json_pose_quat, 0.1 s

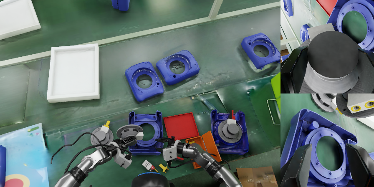R 256 -54 150, 29 83 -48, 82 4 57, 38. L 268 65 192, 42 -70 -58, -29 50 -82, 52. Camera 47 34 1167, 42 -2 -91, -6 -100 0
{"right": {"position": [0.256, -0.054, 0.150], "rotation": [0.132, -0.484, -0.710, -0.494], "gripper": 0.038}, "left": {"position": [0.268, 0.065, 0.192], "rotation": [0.124, -0.235, 0.857, -0.443], "gripper": 0.052}}

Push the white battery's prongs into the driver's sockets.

{"right": {"position": [0.239, -0.032, 0.148], "rotation": [0.132, -0.403, -0.768, -0.480], "gripper": 0.039}, "left": {"position": [0.264, 0.069, 0.198], "rotation": [0.175, -0.148, 0.855, -0.464], "gripper": 0.011}}
